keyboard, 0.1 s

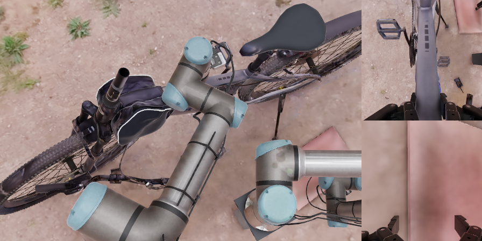R 669 2033 262, -11 98 15, -57 -18 80, 88. L 43 1397 488, 0 100 2, 39 2 -92, 39. Camera 2066, 0 97 26, 100 0 0

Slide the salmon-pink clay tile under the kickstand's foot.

L> a2 w5 x39
